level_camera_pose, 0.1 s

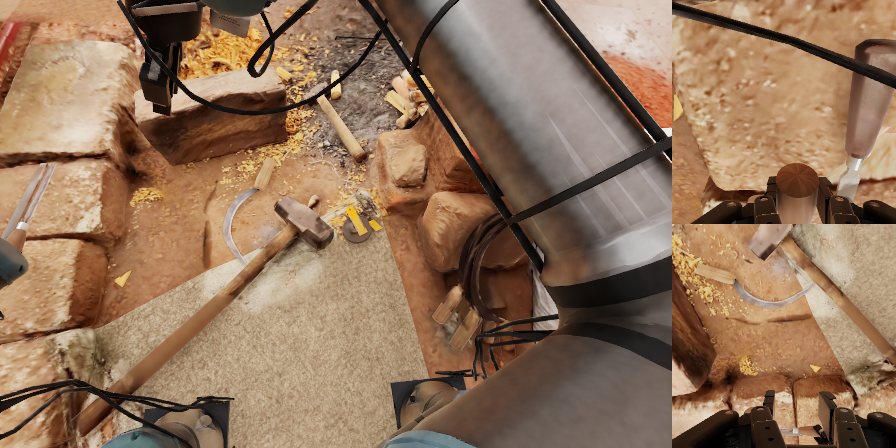R -218 337 369, -35 93 -2, 3 0 -100, 40. L -648 678 244, -1 89 46, -100 0 -2, 34. Camera 844, 6 89 46, 100 -7 0
R445584342465593498503500400040 L338670311499589546400500498034

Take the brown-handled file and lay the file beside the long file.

R445584342465594498503499400040 L338672311499589546400500498000
